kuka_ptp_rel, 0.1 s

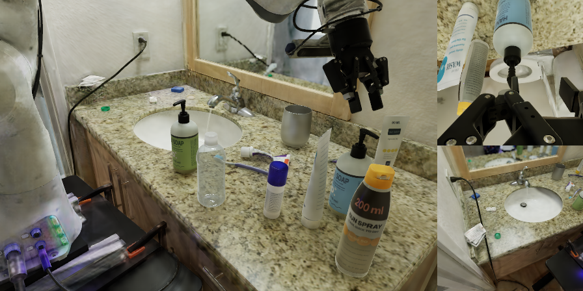R joints -24 17 -6 -103 -38 115 103, 489 -420 213, -27 -51 -82, 90 -44 -3, 50. Camera -100 -578 400, 66 60 -45, 68 -73 1

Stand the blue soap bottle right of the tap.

PTP_REL {A1 0.16, A2 0.04, A3 -0.10, A4 0.14, A5 0.00, A6 -0.62, A7 0.87}
GRIP(49.8)
